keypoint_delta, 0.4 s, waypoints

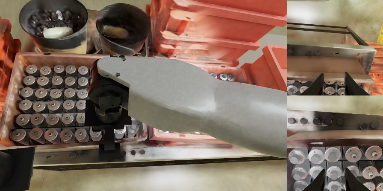R -7 456 124, 1 100 -10, -99 0 -10, 28. L -171 414 2, 2 100 -4, -99 1 -12, 29. Camera 602, 18 88 44, 98 -20 0

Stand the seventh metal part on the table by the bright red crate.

R501502502504500501495500501 L499502498495500499504500502
